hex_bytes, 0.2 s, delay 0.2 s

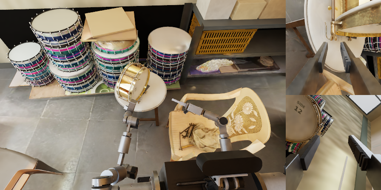R 206 861 578, -88 0 48, -29 -80 -53, 43. L -70 1105 685, 11 66 74, 34 -72 60, 20. Camera 1328, 1 81 58, 100 -1 0

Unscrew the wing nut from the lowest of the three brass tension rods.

800800800800800800875804802838800800800C3D
